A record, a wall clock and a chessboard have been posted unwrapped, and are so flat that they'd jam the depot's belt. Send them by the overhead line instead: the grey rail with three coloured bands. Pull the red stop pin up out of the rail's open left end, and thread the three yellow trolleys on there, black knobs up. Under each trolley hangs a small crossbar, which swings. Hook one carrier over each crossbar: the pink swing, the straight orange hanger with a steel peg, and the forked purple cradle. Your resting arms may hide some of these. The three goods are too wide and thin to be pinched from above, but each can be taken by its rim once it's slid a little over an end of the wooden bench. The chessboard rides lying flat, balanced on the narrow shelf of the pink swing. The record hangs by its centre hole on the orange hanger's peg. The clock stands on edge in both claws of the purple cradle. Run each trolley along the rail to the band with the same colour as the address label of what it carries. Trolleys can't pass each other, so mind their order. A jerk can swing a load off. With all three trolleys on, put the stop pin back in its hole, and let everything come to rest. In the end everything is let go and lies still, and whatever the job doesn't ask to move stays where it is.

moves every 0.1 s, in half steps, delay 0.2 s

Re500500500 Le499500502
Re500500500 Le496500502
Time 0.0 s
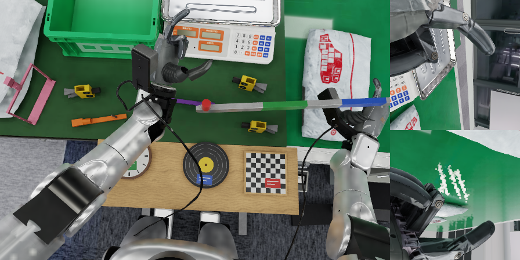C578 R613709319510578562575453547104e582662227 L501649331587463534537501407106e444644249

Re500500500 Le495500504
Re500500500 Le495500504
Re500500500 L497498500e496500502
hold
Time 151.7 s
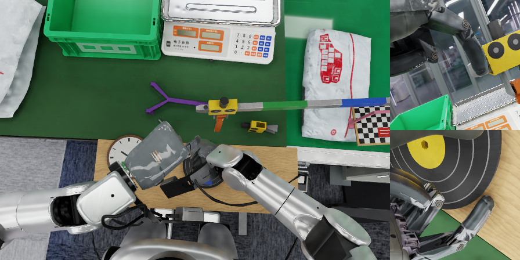C578 R495722270493594466460528587051e570664227 L495657273533579551433558453066e400655238

R518502496
R518504496
R521504495
R520504497
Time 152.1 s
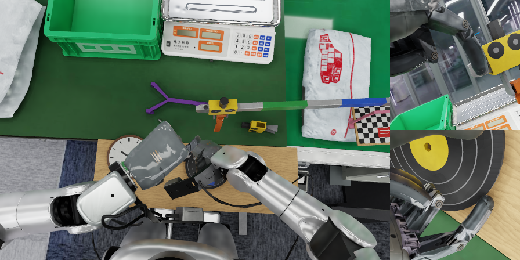C578 R498722270492594466460528587051e573664227 L495657273533579551433558453066e400655238

R521504495
R523504495
R519504494
R521504495
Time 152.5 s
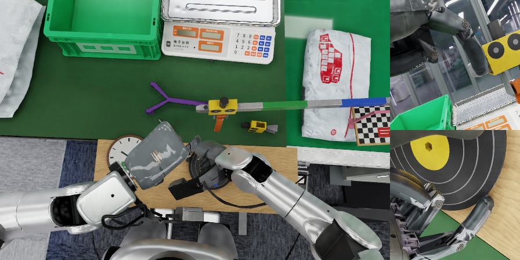C578 R500722269492594466460528587051e576664226 L495657273533579551433558453066e400655238

R522504493
R521506495
R521506495
R523504495
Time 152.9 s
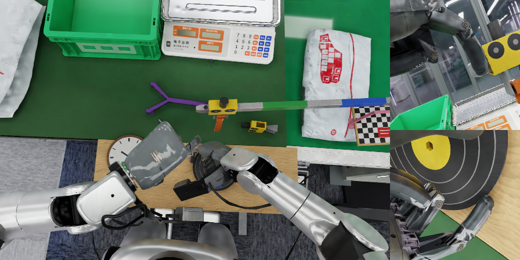C578 R503722269492594466460528587051e578664225 L495657273533579551433558453066e400655238

R521506495
R522506493
R523504492
R521506495
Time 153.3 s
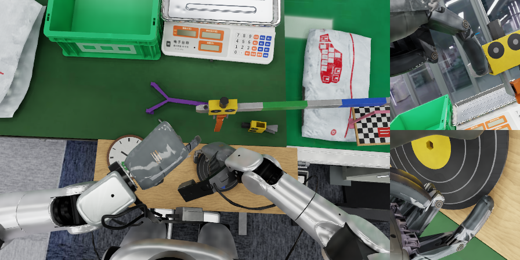C578 R506722268492594466460528587051e581664224 L495657273533579551433558453066e400655238

R521506495
R523506495
R521506495
R521504495
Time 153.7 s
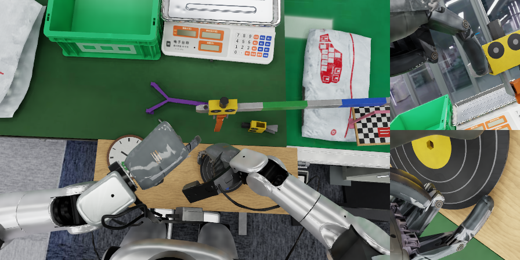C578 R509722267492594466460528587051e583664223 L495657273533579551433558453066e400655238

R522504493
R522506493
R519506494
R519506494
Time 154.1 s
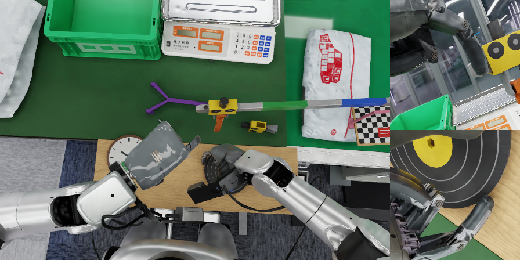C578 R512722267492594466460528587051e586664222 L495657273533579551433558453066e400655238

R521504495
R518504496
R512506497
R508506496
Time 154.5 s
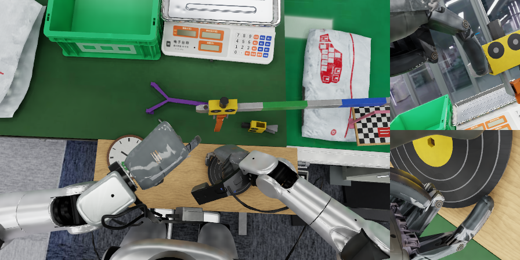C578 R514722266492594466460528587051e588663221 L495657273533579551433558453066e400655238

R507504497
R507504497
R507504497
R505504496
R504504498
R504504498
R501474498
R500442497
R490452497510508493500
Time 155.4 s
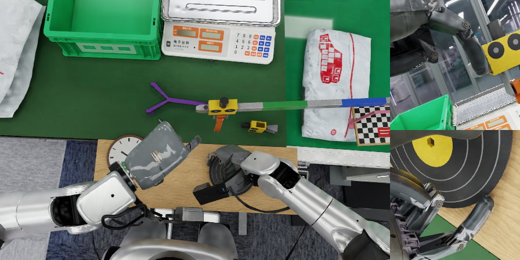C578 R515721266493594466460529587051e588663221 L495657273533579551433558453066e400655238

R485482494519514484500
R478506482517512483500
R476512485515510489500
R478514487511508491500
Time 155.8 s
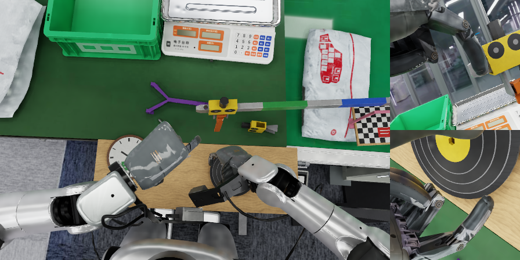C578 R515716265500596473470525592051e589664218 L495657273533579551433558453066e400655238

R484512491505504496500e471518472
R486508495502502501500e476516475
R491512496
R491510499502500501500
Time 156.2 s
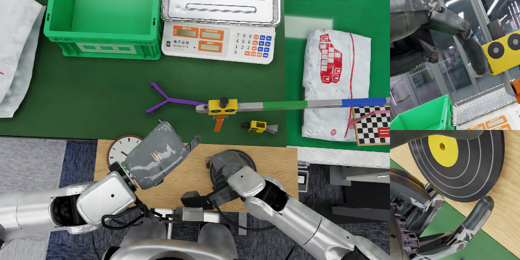C578 R513719263506598480475521595051e584668213 L495657273533579551433558453066e400655238

R493508500
R491508499502500501500e483508486
R493504500e483510483
R491500499
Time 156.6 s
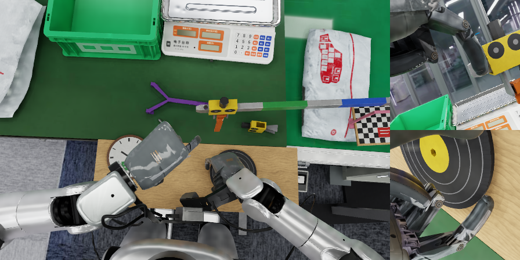C578 R513722263506598481476520595051e583669211 L495657273533579551433558453066e400655238

R493498500
R495496504
R495496504
R495496504
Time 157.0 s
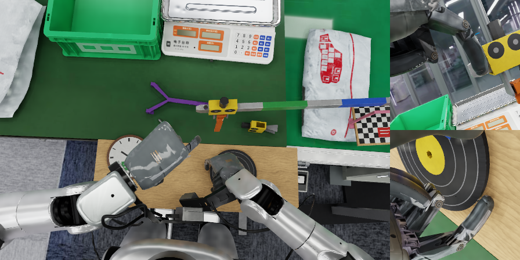C578 R512722263506598480476521595051e581670210 L495657273533579551433558453066e400655238

R496496502
R498498503
hold
R500502500
R502508497
R502510497
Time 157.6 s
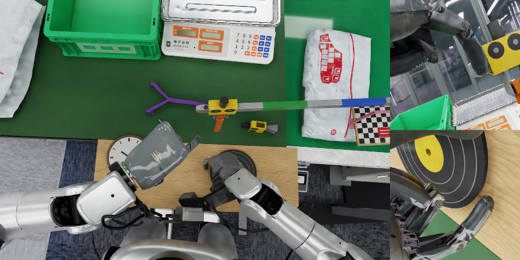C578 R512722263505598481476520595051e581670210 L495657273533579551433558453066e400655238

R503508495
R502506497
R501508498e492506487
R501508498e489506487
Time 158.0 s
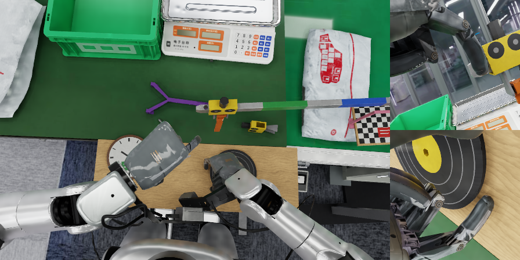C578 R512723263505598481476520595051e581670210 L495657273533579551433558453066e400655238

R500500500500500500500
R500500500
hold
hold
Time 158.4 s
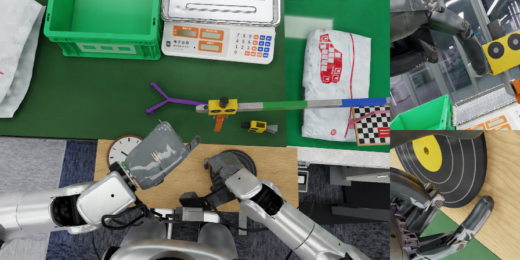C578 R512723263505598482476519595051e580670209 L495657273533579551433558453066e400655238

R506500495
R515500493
R516504494
R515504496
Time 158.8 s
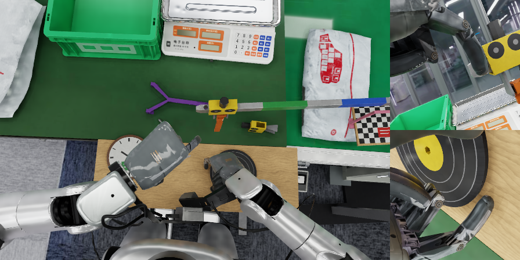C578 R512722263505598482475519595051e581670209 L495657273533579551433558453066e400655238

R518502496
R518502496
R518502496
R521502495
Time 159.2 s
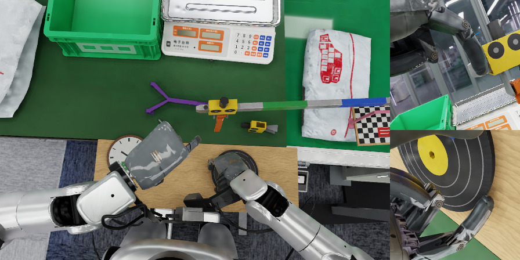C578 R515722263505598482475519595051e583670208 L495657273533579551433558453066e400655238

R518504496
R518504496
R522504493499500502500
R519504494
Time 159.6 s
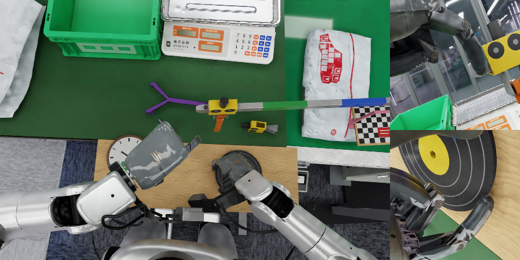C578 R518722262505598482475519595051e585669207 L495657273533579551433558453066e400655238

R519504494e508500486
R522504493e509500487
R517506493
R519506494
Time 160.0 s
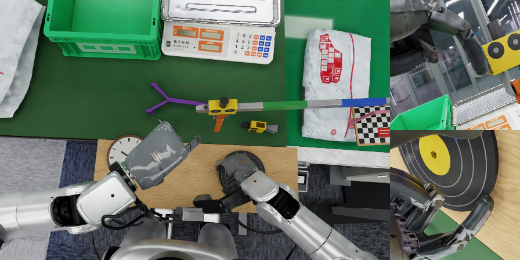C578 R521722262503598482475518595051e588669205 L495657273533579551433558453066e400655238

R523506495
R521506495
R522506493
R523506492
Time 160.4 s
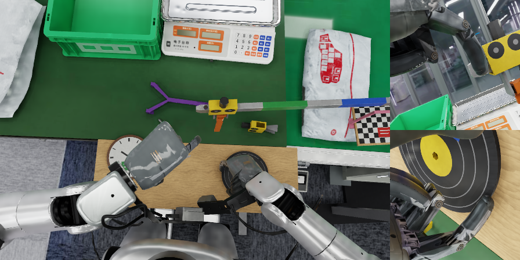C578 R523722261503598482475518595051e590668204 L495657273533579551433558453066e400655238

R520506492
R522506493
R525506493
R521506495
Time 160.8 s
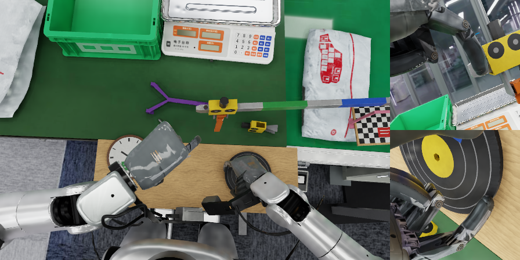C578 R526722261503598482475518595051e592667203 L495657273533579551433558453066e400655238

R519506494
R520506492
R522506493
R520506492
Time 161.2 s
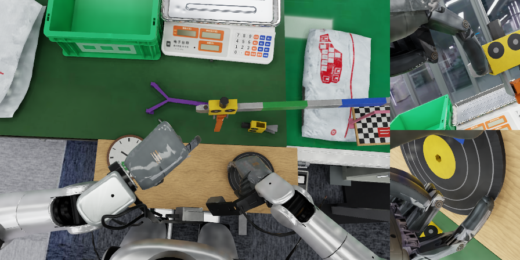C578 R529722261503598482475518595051e594666203 L495657273533579551433558453066e400655238

R519506494
R519506494
R516506494
R513506495
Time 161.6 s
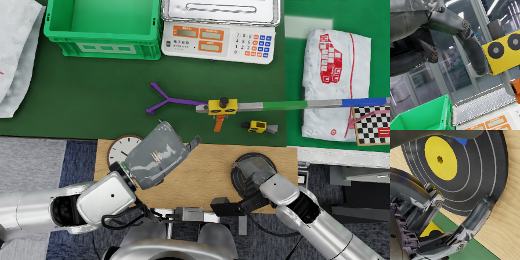C578 R531722260503598482475518595051e596666202 L495657273533579551433558453066e400655238

R509506494
R508506496
R506506495
R506506495
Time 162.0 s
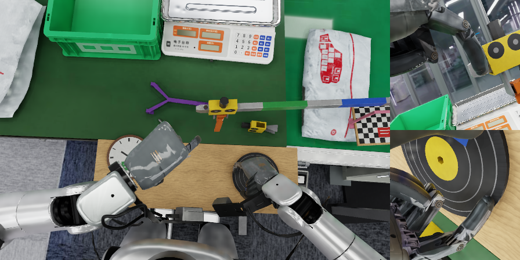C578 R533722260503598482475518595051e597665202 L495657273533579551433558453066e400655238

R506506495
R505506496
R505506496
R500474497
R494442498
R480460503500502500500
R477496505
R476512503500500497500
R484506501
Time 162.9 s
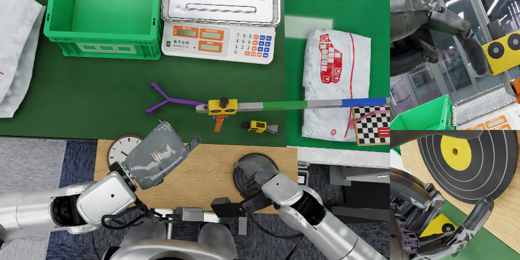C578 R531716260505598481476520595051e596665202 L495657273533579551433558453066e400655238

R492508501
R496512502
R496512502
R496510502
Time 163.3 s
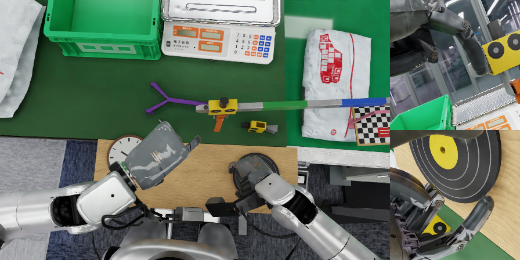C578 R529718260506598481477520595052e594667203 L495657273533579551433558453066e400655238

R496512502
R494512501
R494506501
hold
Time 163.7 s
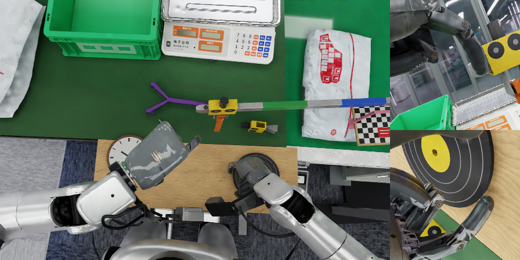C578 R529721260506598481477520595052e593667203 L495657273533579551433558453066e400655238

hold
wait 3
R500502500
R500504500
R500504500
